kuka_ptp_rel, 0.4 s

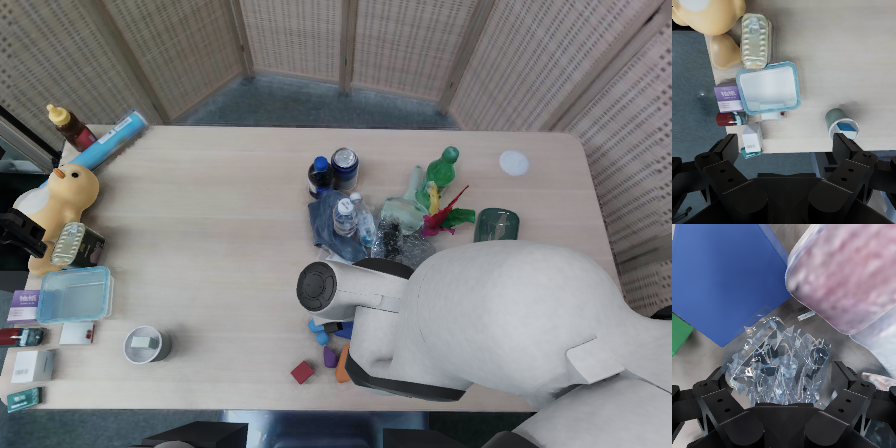R joints 15 15 10 -152 -59 148 -71, 344 -138 15, 11 -41 -91, 96 27 -1, 85. L joints 4 -18 21 -138 13 111 -26, 353 452 283, -18 2 -98, -1 -100 -1, 85. Camera 192 -26 854, 36 -1 -93, 3 -100 2

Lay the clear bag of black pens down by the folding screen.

R: PTP_REL {A1 0.61, A2 -0.17, A3 -0.23, A4 -0.10, A5 -0.05, A6 -0.02, A7 0.32}
L: PTP_REL {A1 0.06, A2 -0.09, A3 0.05, A4 -0.12, A5 -0.19, A6 0.10, A7 0.12}
L: GRIP(85.0)
